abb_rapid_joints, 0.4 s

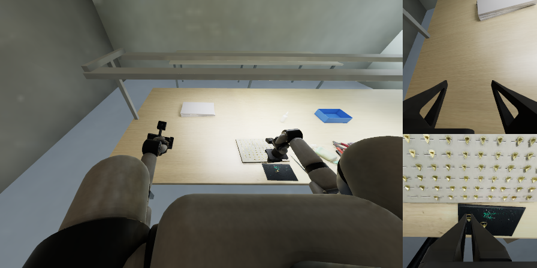R joints -4 35 0 -96 27 85 -7, 451 -353 49, 8 -1 -100, 3 -100 1, 8. L joints 16 22 6 -129 3 59 -3, 534 292 144, 74 13 -66, -3 -98 -22, 89. Torso joints 693. Base. Camera 64 63 680, 70 0 -72, 0 -100 1
T_ROB_R: MoveAbsJ [-4.3,35.0,-0.3,-96.2,27.4,84.7,-6.8], vmax, fine, tool0;
T_ROB_R: g_MoveTo 8.3;
T_ROB_L: MoveAbsJ [16.4,22.1,5.9,-128.5,3.0,58.7,-3.2], vmax, fine, tool0;
T_ROB_L: g_MoveTo 89.4;
Set_torso [692.7];
Set_base [0.0,0.0,0.0];

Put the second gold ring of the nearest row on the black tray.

T_ROB_R: MoveAbsJ [-4.0,42.8,-1.6,-94.6,34.4,78.9,-7.3], vmax, fine, tool0;
T_ROB_R: g_MoveTo 5.8;
T_ROB_L: g_MoveTo 89.3;
